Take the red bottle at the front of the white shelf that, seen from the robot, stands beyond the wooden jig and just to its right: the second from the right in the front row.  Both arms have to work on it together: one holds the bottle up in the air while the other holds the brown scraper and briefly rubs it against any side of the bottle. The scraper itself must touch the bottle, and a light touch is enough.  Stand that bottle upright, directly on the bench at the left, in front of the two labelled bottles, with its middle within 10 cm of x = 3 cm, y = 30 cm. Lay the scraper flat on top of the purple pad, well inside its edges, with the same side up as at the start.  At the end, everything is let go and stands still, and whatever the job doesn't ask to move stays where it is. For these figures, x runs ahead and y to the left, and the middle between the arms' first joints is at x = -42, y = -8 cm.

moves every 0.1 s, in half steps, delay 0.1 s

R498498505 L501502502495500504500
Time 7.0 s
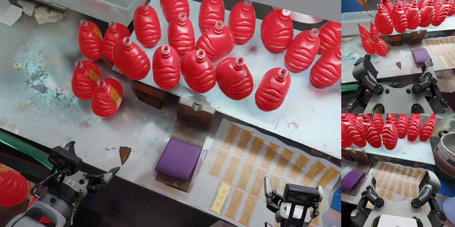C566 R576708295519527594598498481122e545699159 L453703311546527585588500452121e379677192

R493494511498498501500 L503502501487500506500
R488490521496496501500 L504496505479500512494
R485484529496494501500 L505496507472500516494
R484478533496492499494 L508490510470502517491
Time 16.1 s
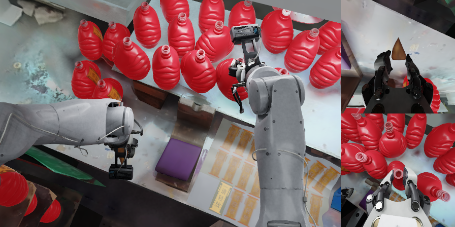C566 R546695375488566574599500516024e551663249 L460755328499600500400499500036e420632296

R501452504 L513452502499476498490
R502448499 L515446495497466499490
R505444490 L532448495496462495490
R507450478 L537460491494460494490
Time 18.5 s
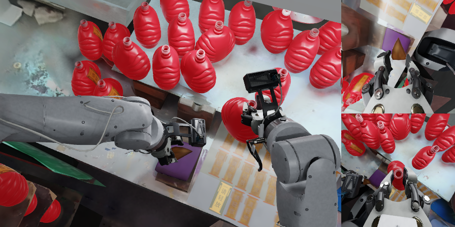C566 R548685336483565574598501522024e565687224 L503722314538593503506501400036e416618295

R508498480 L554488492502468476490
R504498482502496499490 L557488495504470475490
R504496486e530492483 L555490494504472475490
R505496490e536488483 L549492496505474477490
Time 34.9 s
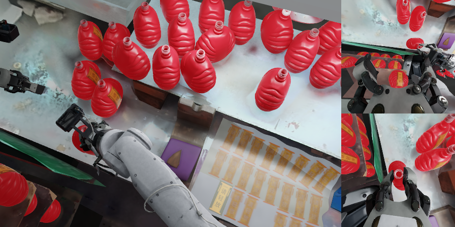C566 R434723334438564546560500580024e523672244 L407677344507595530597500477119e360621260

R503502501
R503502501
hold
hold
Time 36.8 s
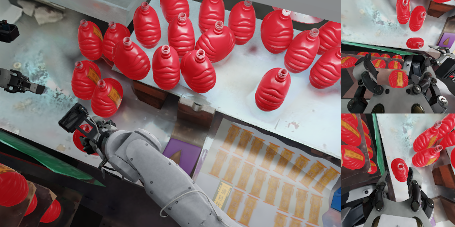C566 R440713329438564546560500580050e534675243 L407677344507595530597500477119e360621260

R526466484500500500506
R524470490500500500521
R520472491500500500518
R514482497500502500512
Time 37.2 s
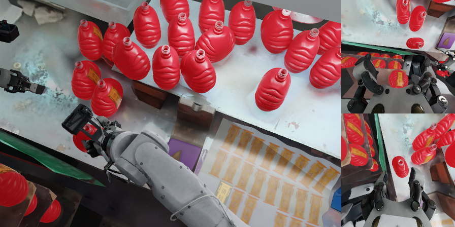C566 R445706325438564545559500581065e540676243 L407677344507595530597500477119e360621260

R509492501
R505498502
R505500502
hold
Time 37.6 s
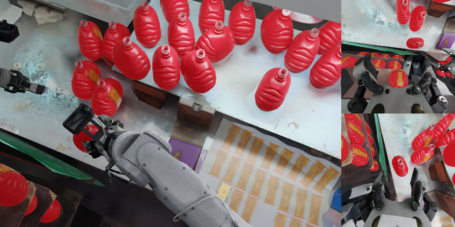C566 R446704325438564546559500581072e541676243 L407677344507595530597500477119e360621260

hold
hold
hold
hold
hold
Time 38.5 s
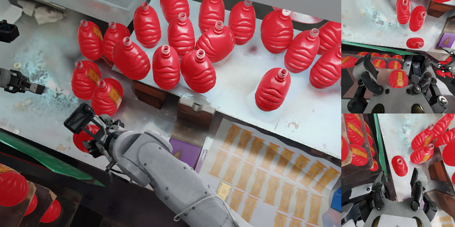C566 R446704325439564546560500580072e542676242 L407677344507595530597500477119e360621260

hold
hold
hold
hold
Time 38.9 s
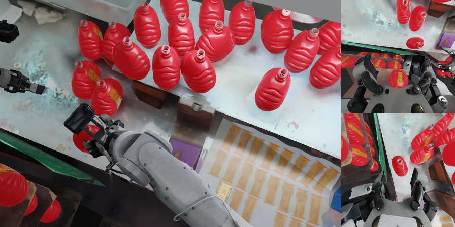C566 R446704325439564546560500580072e542676242 L407677344507595530597500477119e360621260

done
